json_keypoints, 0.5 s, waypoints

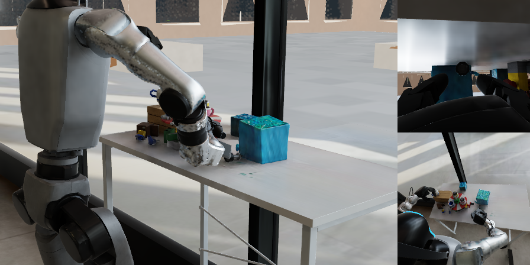R 307 -139 33, 86 4 -51, -3 100 2, 39, tips -27 54 126, -27 100 119, -53 38 50. L 326 166 208, -7 -60 -80, 85 -45 27, 15, tips 20 71 120, 21 91 122, 50 39 48. Camera -589 -1060 372, 65 72 -22, 74 -67 1
{"right": {"points": [204.0, -142.8, 94.0, 308.3, -168.1, 32.7, 306.6, -108.9, 34.0], "thumb": [-26.6, 53.8, 126.0], "index": [-26.8, 100.3, 118.7], "middle": [-53.4, 37.5, 50.2]}, "left": {"points": [333.5, 238.2, 304.3, 340.6, 158.5, 213.2, 310.4, 174.4, 203.8], "thumb": [20.3, 71.5, 120.2], "index": [21.3, 90.9, 122.2], "middle": [49.7, 39.1, 47.8]}}

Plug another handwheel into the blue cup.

{"right": {"points": [202.9, -145.1, 93.0, 306.6, -175.0, 31.2, 305.6, -109.7, 32.4], "thumb": [-26.5, 54.7, 125.9], "index": [-26.8, 100.2, 118.7], "middle": [-53.4, 37.6, 50.0]}, "left": {"points": [333.4, 238.2, 304.4, 343.8, 156.9, 214.2, 307.4, 176.0, 202.9], "thumb": [20.2, 71.9, 120.0], "index": [21.2, 90.7, 122.1]}}
